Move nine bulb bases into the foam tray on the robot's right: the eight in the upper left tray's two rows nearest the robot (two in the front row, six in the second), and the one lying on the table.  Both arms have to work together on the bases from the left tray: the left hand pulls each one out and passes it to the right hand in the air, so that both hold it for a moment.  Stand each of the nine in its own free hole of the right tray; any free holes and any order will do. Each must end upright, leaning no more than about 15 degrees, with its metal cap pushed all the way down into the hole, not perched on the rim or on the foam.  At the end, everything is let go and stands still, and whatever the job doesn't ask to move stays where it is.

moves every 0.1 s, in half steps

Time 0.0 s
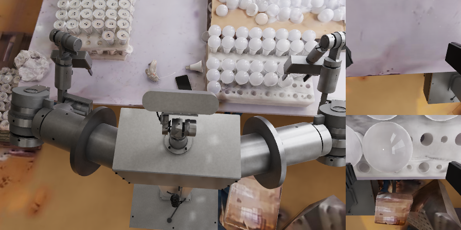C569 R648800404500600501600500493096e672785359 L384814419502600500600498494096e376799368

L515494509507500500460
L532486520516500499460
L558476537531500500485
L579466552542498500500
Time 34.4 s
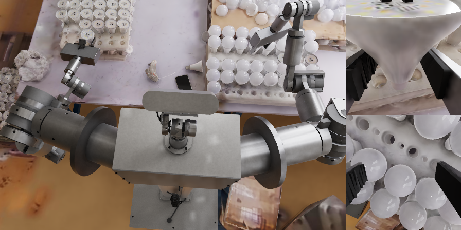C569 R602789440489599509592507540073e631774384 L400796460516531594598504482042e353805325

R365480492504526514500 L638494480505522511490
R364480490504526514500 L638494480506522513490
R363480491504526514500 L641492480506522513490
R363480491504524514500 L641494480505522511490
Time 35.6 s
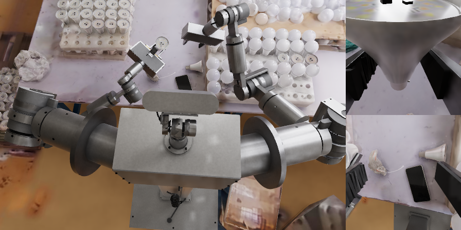C569 R522775438471592528595531497072e577764372 L491793447552531580573534440042e392806347

R472494501 L630492482505520511490
R494498499 L626490483506520510490
L592492485504516507490
L562494490503510505490
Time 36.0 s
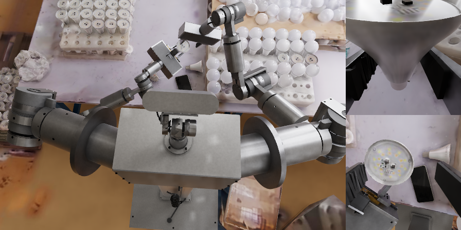C569 R520775438471591528595531498072e576763372 L514792444559533574562540432042e404802354

Re511504507 L530498495
Re511504507 L507498500
hold
hold
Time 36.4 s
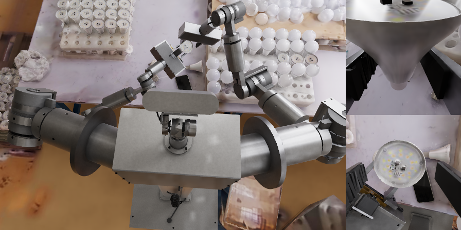C569 R520775438471591528595531498072e577763372 L517791443560533573561541432042e406801355

hold
R495516503506502501506
R488530507507502500506
R487536506506502499500
R488536507508502497500
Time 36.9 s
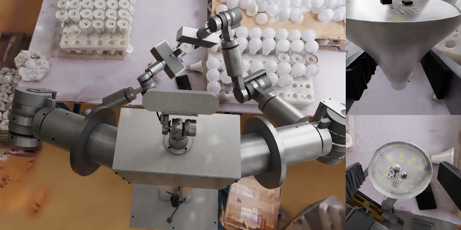C569 R517781439472590534595531498078e577767370 L517791443560533573561541432042e406801356

R492522503
R499506498
hold
hold
R500500500500500500495
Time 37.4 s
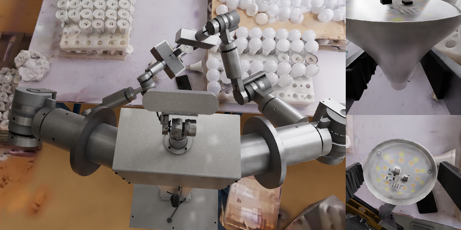C569 R517782439472590535595530498076e577768369 L517791443560533573561541432042e406801356

R500500500500500500495
R500500500500500500492
R500502500500500500492
R500502500500500500492
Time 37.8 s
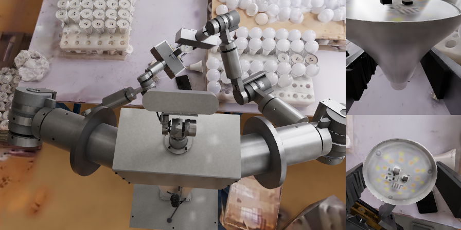C569 R517782439472590535595530498064e577769369 L517791443560533573561541432042e406801356

R500500500500500500492
R500500500500500500492e510502508
R500500500500500500492e510502508
R501500502500502500492
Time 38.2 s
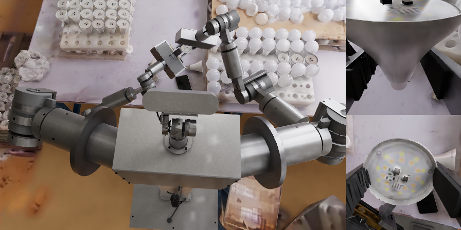C569 R517782439472590535595530498061e578769370 L517791443560533573560541432042e406801355

R500500500500500500495
R500500500500500500506
L499500498499500498528
L499500498500500500528
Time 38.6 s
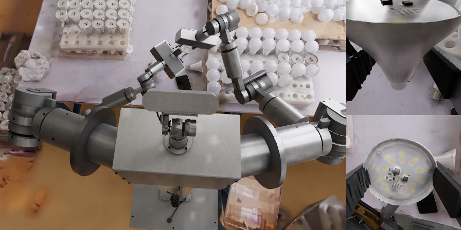C569 R517782439472590535595530498061e578769370 L517791443560533573561541432050e406801355

L488494484498500501520
L477486470
R523500507496496498500 L439486470501496497500
R545502512494490494500 L402488471500490496500
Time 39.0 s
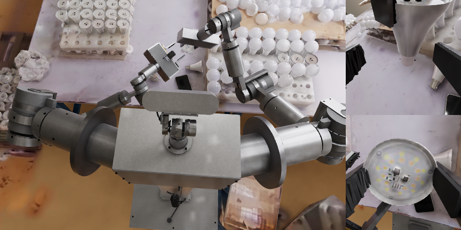C569 R520783440473591532596529500061e581768372 L506788438559532574563539433069e400804350

R583502524489480490500 L382502496496482493500
R613502531483474485500 L373514520495478489500
R629504530484472482500 L368516526494478487500
R637506528485470483500 L367518529495478489500
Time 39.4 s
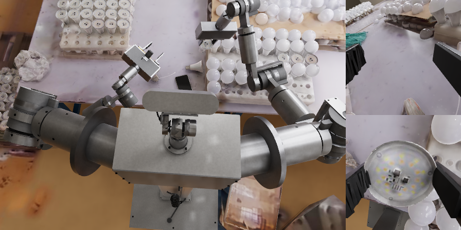C569 R545784445479596516597518518061e594764383 L478790442549530582576531443069e385808340

R641510518489472486500 L370518529496476490500
R639510508495474489500 L371518528494476490500
R639514500498474489500 L370518529495478489500
R638518494498472489500 L370518529495478489500
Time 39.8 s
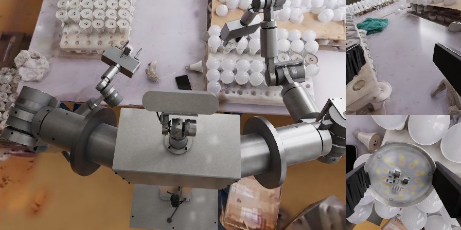C569 R575787446485599508592511538061e614766388 L450793448536530588588522457069e372809331

R641518492496472490500 L369518528495478489500
R638518492496474490500 L371516528495478489500
R640520490497474488500e588514494 L368516530495476489500
R641520492497474488500e588510490 L370516529495476489500
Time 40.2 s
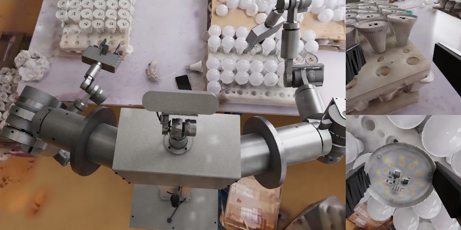C569 R605791444492600503582505558061e634769388 L421797455523530593595512473069e362807324

R628534491496478490500 L369518528495478489500
R618548493498482489500 L370516529495478489500
R581548494499492491500 L374514529495478492500
R542544495499500494500 L385512524496480490500
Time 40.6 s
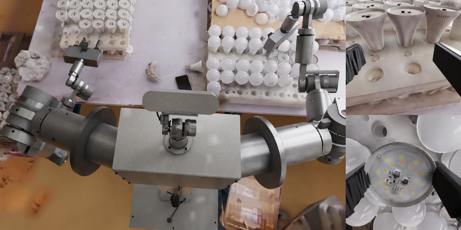C569 R626800443499600501576500565061e649773383 L394800461510532594599503489070e355806322

R517526497 L415510518497486492500
R503506498 L442508513498490497500
L474502507
L494500501
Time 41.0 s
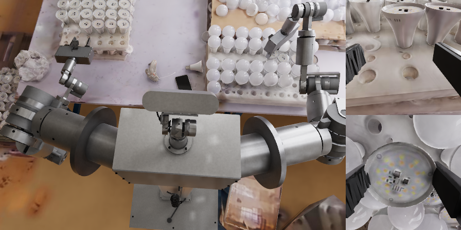C569 R627802442500600501576500565061e650774382 L383801463505533594600500495070e353805321

hold
hold
R498514501 L503506517499500498486
R498530501503500501500 L508512532501500497486
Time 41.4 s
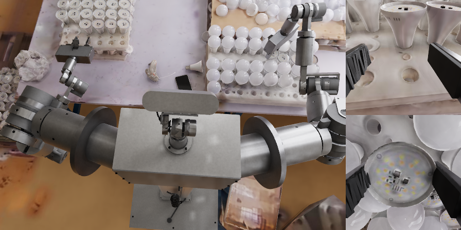C569 R627804443500600501576499566061e650775381 L384802466505533594600499495057e353805324

R500534500 L513516555500500496500
R501534497 L514522571499500494500
R499530498 L511518566
R500524500 L507516557
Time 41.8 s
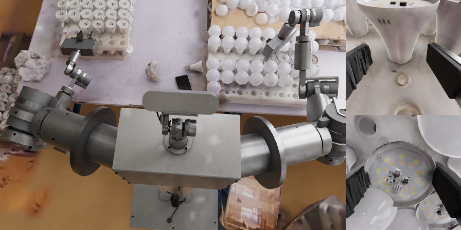C569 R627811443499600502576499566061e650778378 L386807479506533594600497495056e357806334

R500514500 L506512548
R499508498 L504510540
R499504498 L501506521
hold
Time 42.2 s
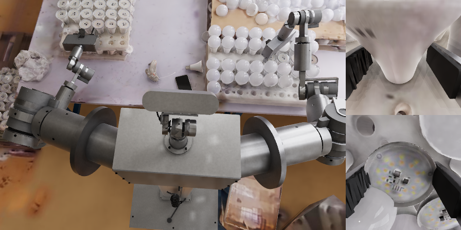C569 R627812443499600502576499566061e650779378 L387809486506533594600496495056e360806340

hold
hold
R500502500498500501514 L500498500500500500460
R500502500498500501512 L500498500500500500460
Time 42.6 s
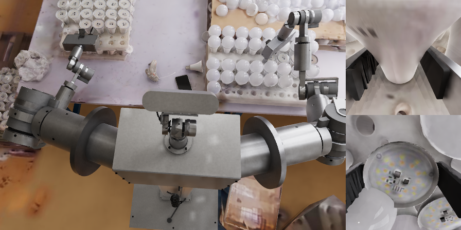C569 R627813442499600501576500565070e650779378 L387809486506533594600496495042e360805340

L500500500500500500460
R500498500 L500500500500500500460
R497478499 L500478500500500500460
R497460499 L500458500
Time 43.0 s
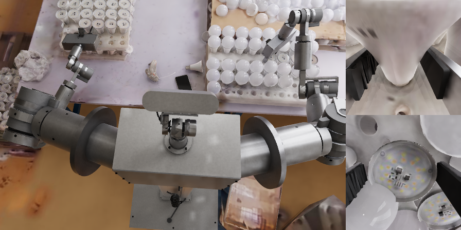C569 R627809442499600501575500566073e649777379 L387806486506533594600496495042e359805340

R479430501 L504454483
R462406500 L508454464
R422428499505518508500 L528468424
R382452496507536515500 L544480390
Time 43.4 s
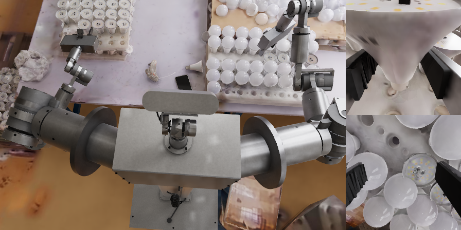C569 R614794442495600503582502557073e640772385 L391797473506533594600497495042e359806336

R369468490505534516500 L583492406502510503490
R369476490505530516500 L617496434504520510490
R366478489505530516500 L631494456504524514490
R368476488505530516500 L634496473506524513490
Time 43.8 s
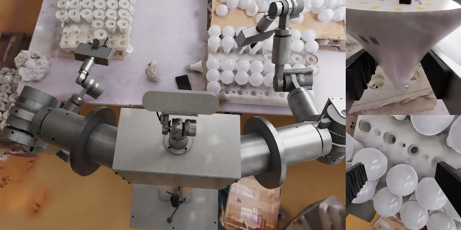C569 R585788440485598510593510535073e619773384 L416795460517531594598505481042e365808328

R370476489505530516500 L637492478506524513490
R369476490504530514500 L639494477504524514490
R369476487504530514500e394492470 L635492479506524513490
R368476488505530516500e397490463 L635492479506526513490
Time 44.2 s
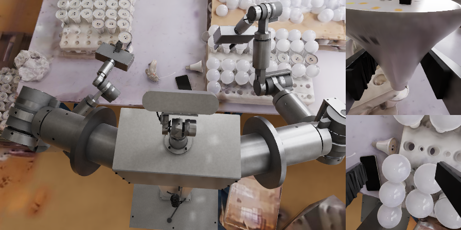C569 R557783438478596518597520512073e598771379 L446794455531530590592516463042e375809334

R365476488505530516500 L639492477506526513490
R369474490504530514500 L636492476506524513490
R375472496505514511500 L637492478506524513490
R382472500507502507500 L639492477507524515490
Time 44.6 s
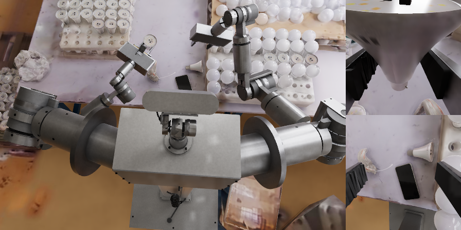C569 R530777437472592526596529497073e581767373 L476793450544530584581527448042e387807342

R414478502506500506500 L639490477507524515490
R443486500 L637490478506524513490
R475494501 L630492478506524513490
R494498499e510500508 L626492478506524513490
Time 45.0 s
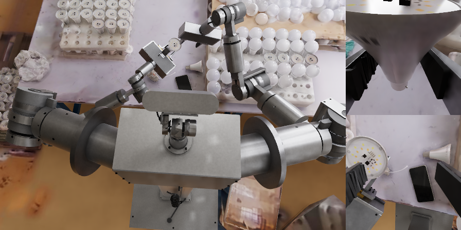C569 R519775438470591528595531498073e575763371 L506792445556532576566537435042e400804351

Re514504510 L590492486505516508490
L559492492503510505490
L530498495
L507498500
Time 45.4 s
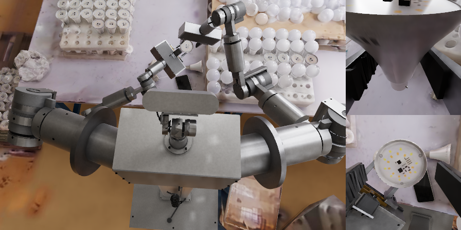C569 R520775438471591528595531498073e577763372 L517791443560533573561541432042e406801356

hold
hold
R495514503503502501506
R491528508504502500506
R488534507504502500500
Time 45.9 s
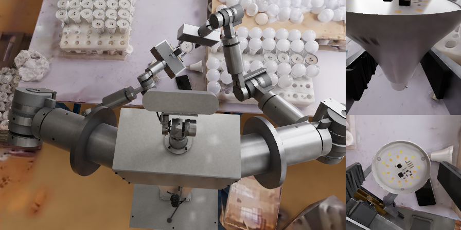C569 R518778439471591531595531497078e577765371 L517791444560533573561541432042e406801356

R488534507504502500500
R494520501
R499506498
hold
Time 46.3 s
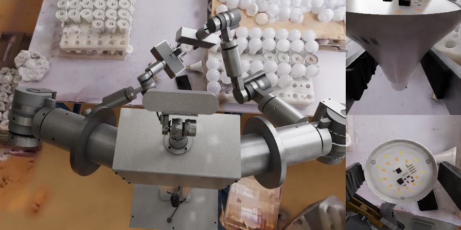C569 R517782439471590532595531497078e577767369 L517791444560533573561541432042e406801356

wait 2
R500500500500500500495
R500500500500500500495
R500500500500500500492
R500502500500500500492
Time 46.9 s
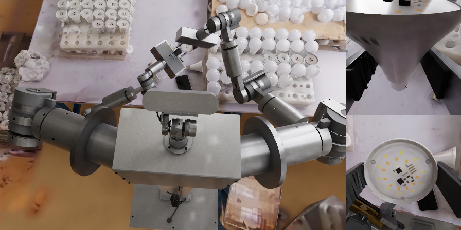C569 R517782439471590532595531497067e577767369 L517791444560533573561541432042e406801356

R500502500500500500492
R500500500500500500492
R500500500500500500492e510500508
R500500500500500500492e510500508
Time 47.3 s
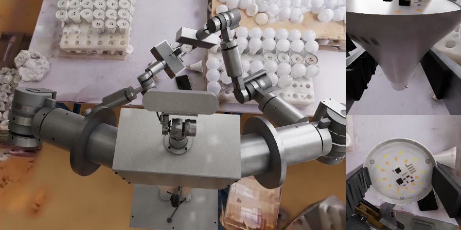C569 R517782439471590532595531497060e578767370 L517791444560533573561541432042e406801356

R501500502500500500492
R500500500500500500495
R500500500500500500506
L499500498500500500528
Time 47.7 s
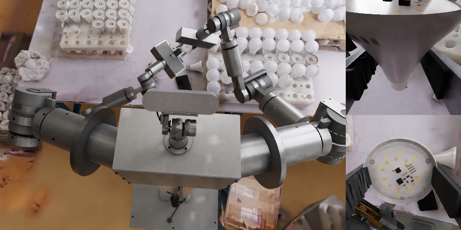C569 R517782439471590532595531497060e578767370 L517791443560533573561541432046e406801356

L499500498500500500528
L488492484500500500520
L475486471
R520502506498492497500 L439486470498494497500
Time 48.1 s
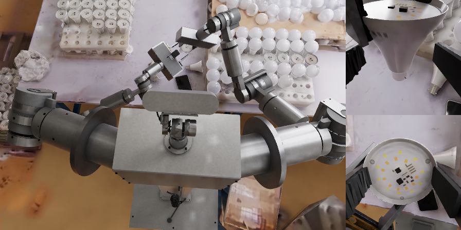C569 R518782440471591531595531499060e579767371 L512789439559533573562540432069e403803353

R542502511495486492500 L403490473497490495500
R580502523492474484500 L385504501496482490500
R610504533489462479500 L375516526494474487500
R626506532486460478500 L373520530494474487500
